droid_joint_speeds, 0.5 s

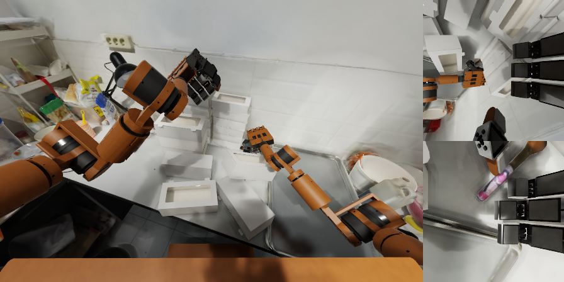R joints 139 -78 -128 -60 -18 31 34, 700 -273 7, -29 -17 -94, -62 78 5, 12, tips -134 -59 125, -125 -84 110, -87 -99 113, -68 -126 102. L joints -157 -98 -43 92 24 -90 92, 641 -8 455, -6 -77 -63, 57 50 -66, 46, tips -133 60 128, -139 112 128, -116 140 126, -90 162 115. Torso joints 631. Base. Head 0 45. Camera 89 2 708, 72 -1 -70, 0 -100 0

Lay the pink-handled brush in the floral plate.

[0.00, 0.03, 0.00, -0.05, 0.05, 0.04, -0.05, 0.90, 0.000, 0.000, 0.000, 0.000, 0.000, 0.000, 0.000, 0.000, 0.000, 0.000, 0.000, 0.000, 0.00, 0.00, 0.00, 0.00, 0.00, 0.00, 0.00, 0.63, 0.000, 0.000, 0.000, 0.000, 0.000, 0.000, 0.000, 0.000, 0.000, 0.000, 0.000, 0.000, 0.000, 0.000, 0.000, 0.000, 0.00, 0.00]
